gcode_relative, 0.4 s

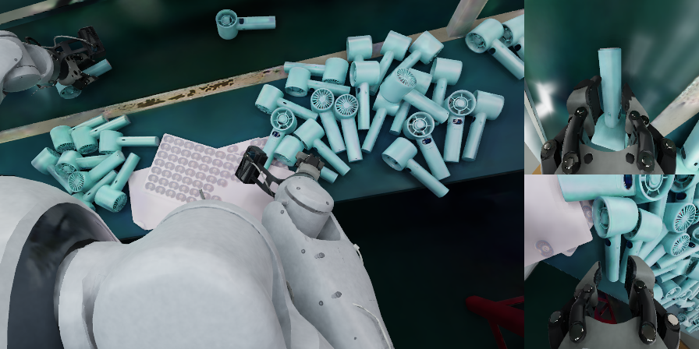R 191 -327 79, 51 -6 -86, 66 -61 44, 34. L 570 189 43, 40 -8 -92, -89 -29 -36, 25. Camera 12 -343 800, 24 14 -96, -15 -97 -18

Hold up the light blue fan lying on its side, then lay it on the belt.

T1 G91 G1 X-0.2 Y0.3 Z-0.7 A0.0 B0.0 C0.0 S34.4
T2 G91 G1 X-0.1 Y0.5 Z-0.5 A0.0 B0.0 C0.0 S9.7
